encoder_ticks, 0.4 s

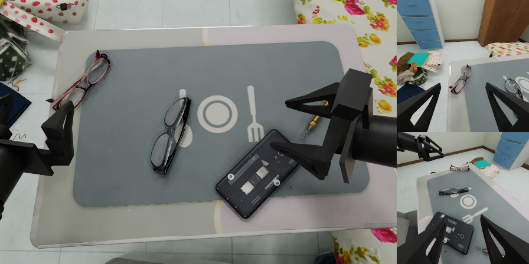R joints 5 -37 16 109 -10 -23 55, 457 -108 110, 23 83 -51, 96 -29 -5, 65. L joints -31 4 3 -125 4 26 1, 441 247 117, 92 -1 -38, -1 -100 -1, 89. Camera 320 -7 494, 28 5 -96, 13 -99 -2
2100,1625,2234,3289,1930,1788,2668,65,1690,2095,2078,628,2094,2341,2058,89

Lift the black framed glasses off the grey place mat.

1943,1620,2356,3197,1968,1850,2826,66,1690,2095,2078,628,2094,2341,2058,89
